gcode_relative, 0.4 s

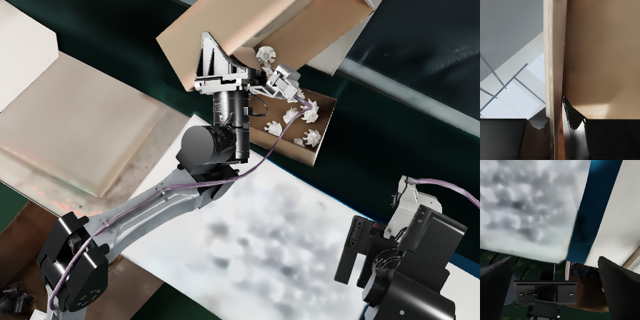R 276 -271 325, 51 -1 -86, 0 -100 1, 87. L 518 90 459, 83 30 47, 55 -33 -76, 6. Camera 68 -115 1050, 40 14 -91, 33 -94 0

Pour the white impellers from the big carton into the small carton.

T2 G91 G1 X-17.8 Y-23.9 Z-9.1 A5.2 B-3.0 C-3.3 S0.0
